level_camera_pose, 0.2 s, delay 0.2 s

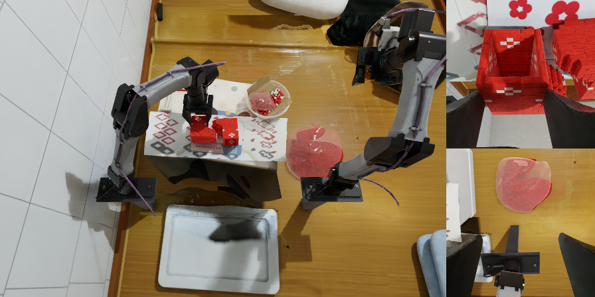R 453 687 511, -1 89 46, 100 2 -2, 87. L -112 902 483, 3 99 -14, 100 -3 -4, 62. Camera 991, -2 92 38, 100 2 0
R613672378499589546600502498087 L472725371503599486600497496062

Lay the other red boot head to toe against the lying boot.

L471728370499599485600501499045
